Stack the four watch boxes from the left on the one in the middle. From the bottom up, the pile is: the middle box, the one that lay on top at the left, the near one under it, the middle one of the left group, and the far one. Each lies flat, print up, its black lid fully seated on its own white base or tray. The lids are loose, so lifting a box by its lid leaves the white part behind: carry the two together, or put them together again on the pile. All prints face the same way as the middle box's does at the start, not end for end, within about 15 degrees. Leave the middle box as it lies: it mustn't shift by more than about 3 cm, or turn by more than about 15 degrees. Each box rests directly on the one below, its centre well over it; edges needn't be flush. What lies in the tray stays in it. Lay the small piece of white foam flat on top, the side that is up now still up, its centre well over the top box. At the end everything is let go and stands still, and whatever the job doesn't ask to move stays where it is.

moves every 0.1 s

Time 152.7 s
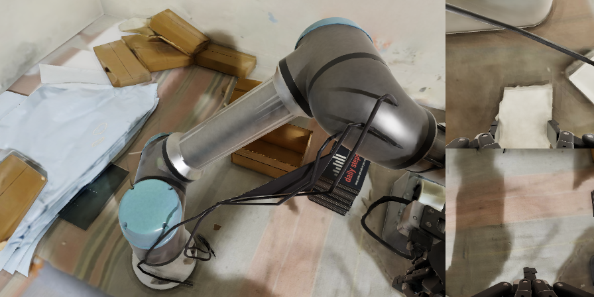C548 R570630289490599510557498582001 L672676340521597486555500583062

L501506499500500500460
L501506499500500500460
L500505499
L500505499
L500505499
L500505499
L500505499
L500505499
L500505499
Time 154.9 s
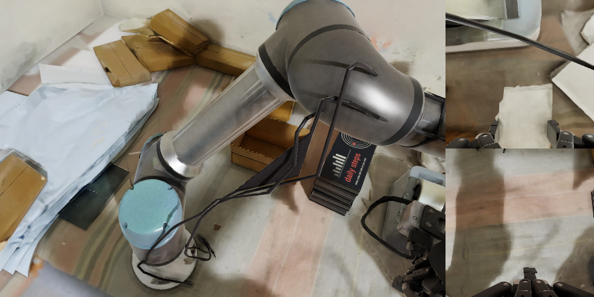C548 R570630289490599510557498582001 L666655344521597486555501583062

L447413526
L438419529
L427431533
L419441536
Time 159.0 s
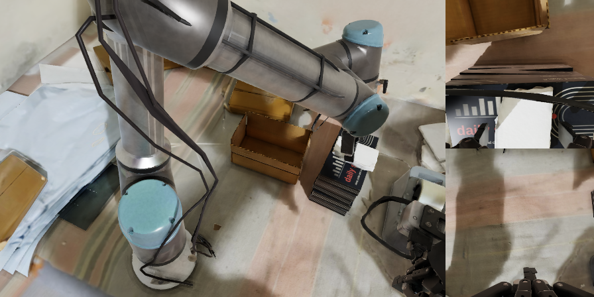C548 R570630289490599510557498582001 L586649379521597486555500583087

L493465502
L488449504
L475438509
L464431513
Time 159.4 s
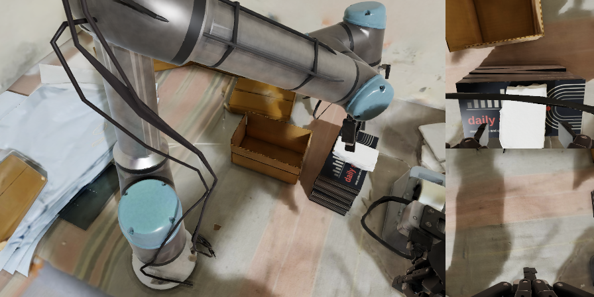C548 R570630289490599510557498582001 L584639380521597486555500583087

L450432517
L440435520
L435444522
L433451522
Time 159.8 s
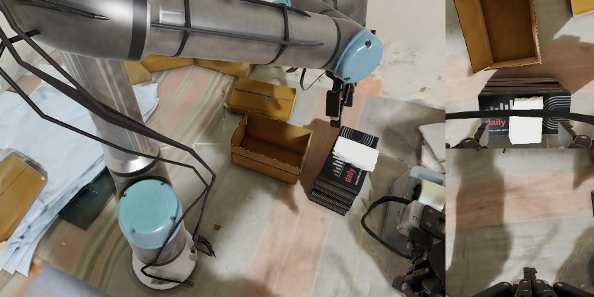C548 R570630289490599510557498582001 L571624385521597486555500583087

L441462520
L449471517
L465481511
L478488507
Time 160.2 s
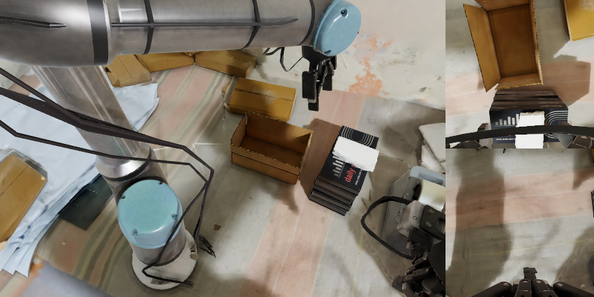C548 R570630289490599510557498582001 L559617389521597485555500583087

L488493503
L494496501
L497498500
hold
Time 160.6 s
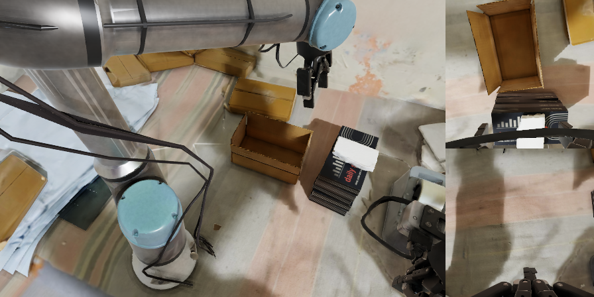C548 R570630289490599510557498582001 L556615390521597486555500583087

hold
hold
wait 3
R500500500500500500540
R500500500500500500540
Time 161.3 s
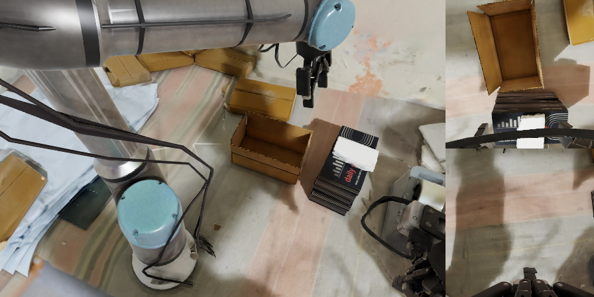C548 R570630289490599510557498582001 L556615390521597486555500583087

R500500500500500500540
R500500500500500500540
R500500500500500500540
R500500500500500500540
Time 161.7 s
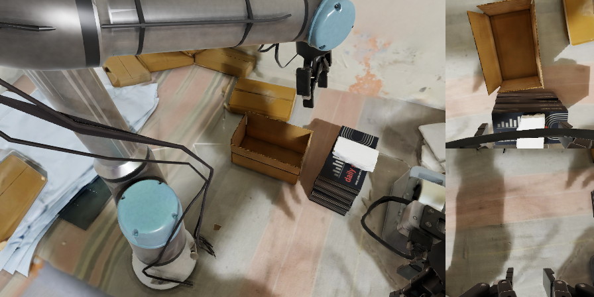C548 R570630289490599510557498582042 L556615390521597486555500583087

R500500500500500500540
R500500500500500500540
R500500500500500500530
R500500500500500500515
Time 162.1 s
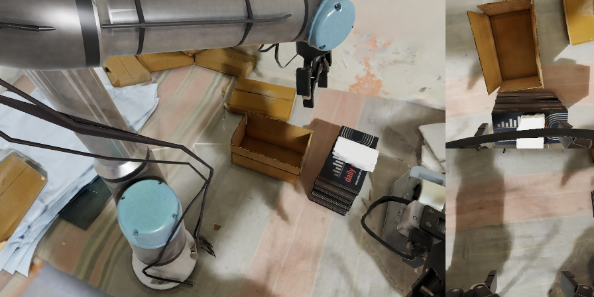C548 R570630289490599510557498582081 L556615390521597486555500583087

R500500500500500500508
R500500500500500500506
hold
hold
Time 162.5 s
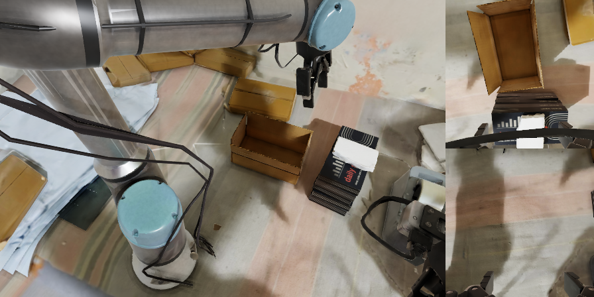C548 R570630289490599510557498582088 L556615390521597486555500583087

hold
hold
hold
hold
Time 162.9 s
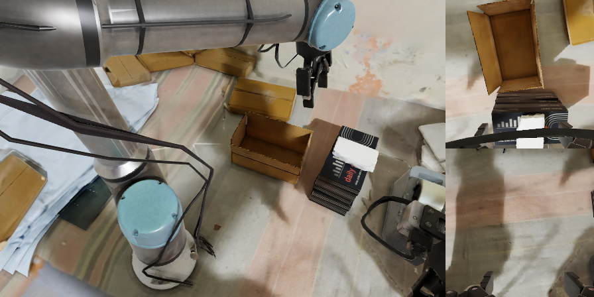C548 R570630289490599510557498582088 L556615390521597486555500583087

hold
hold
hold
hold
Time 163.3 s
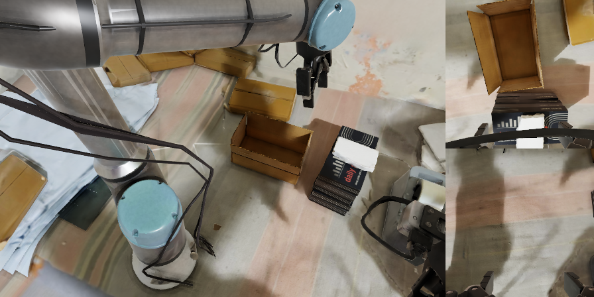C548 R570630289490599510557498582088 L556615390521597486555500583087

hold
hold
hold
hold
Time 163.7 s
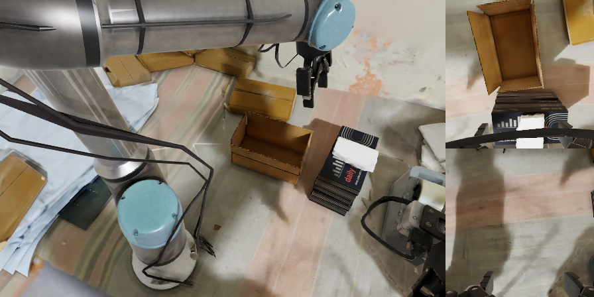C548 R570630289490599510557498582088 L556615390521597486555500583087

done
